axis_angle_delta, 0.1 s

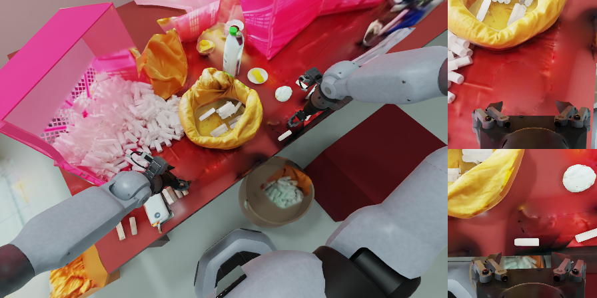R 356 -511 153, 17 0 -98, -1 -100 0, 84. L 463 -43 75, 14 -46 -87, -96 -28 -1, 89. Camera 173 -32 907, 31 -23 -92, -59 -81 0

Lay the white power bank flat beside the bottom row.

right position: 0.0 0.0 0.0; gripper: 8.5
left position: 1.4 0.0 1.5; rotation: -0.31 -0.02 0.95 13.1; gripper: 8.9
